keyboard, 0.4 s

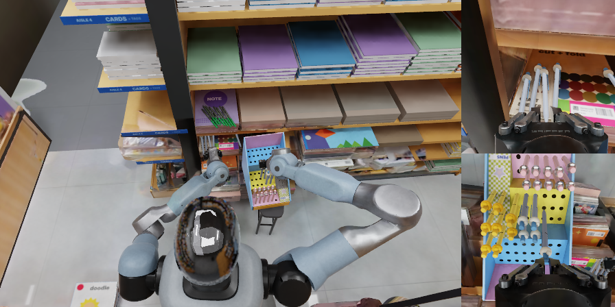R 155 1057 657, -11 82 56, -98 0 -19, 9. L -100 1212 839, -17 56 81, 98 -1 21, 17. Camera 1286, 0 83 55, 100 0 0

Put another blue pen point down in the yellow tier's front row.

R> a1 f6 w3 x9 L> a3 f13 w14 x1
